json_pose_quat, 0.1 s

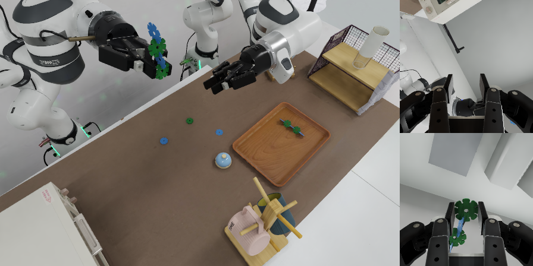R 564 -205 637, 100 5 6, -3 93 -36, 32. L 541 -51 470, -14 -98 -14, 87 -19 45, 42. Camera 877 -376 957, -42 36 -83, 65 76 -1
{"right": {"position": [0.564, -0.205, 0.637], "rotation": [0.719, -0.144, 0.670, -0.116], "gripper": 0.032}, "left": {"position": [0.541, -0.051, 0.470], "rotation": [0.533, 0.670, 0.348, -0.383], "gripper": 0.042}}

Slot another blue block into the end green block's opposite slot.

{"right": {"position": [0.562, -0.204, 0.635], "rotation": [0.726, -0.092, 0.679, -0.055], "gripper": 0.000}, "left": {"position": [0.520, -0.033, 0.439], "rotation": [0.526, 0.719, 0.305, -0.338], "gripper": 0.041}}
